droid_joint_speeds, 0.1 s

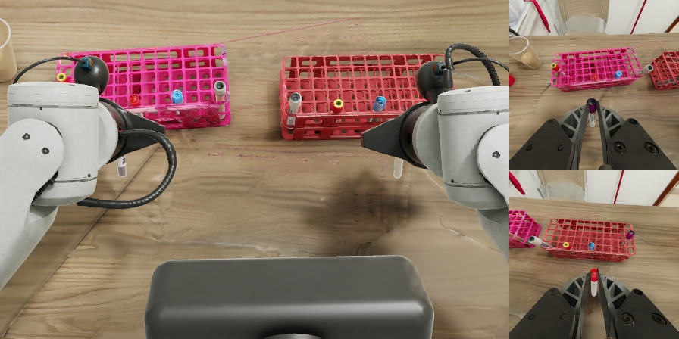R joints -80 -49 71 -128 113 59 -85, 425 -191 131, 55 4 -83, 8 -100 0, 13. L joints 77 -52 -67 -127 -114 54 88, 431 175 132, 55 -3 -83, -5 -100 0, 15. Camera -8 18 852, 46 -2 -89, -2 -100 2

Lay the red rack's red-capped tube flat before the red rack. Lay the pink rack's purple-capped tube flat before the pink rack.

[1.48, 0.71, -1.80, 0.49, 1.04, -1.16, 0.00, 0.91, -1.45, 0.58, 1.65, 0.54, -1.15, -0.86, -0.06, 0.89]
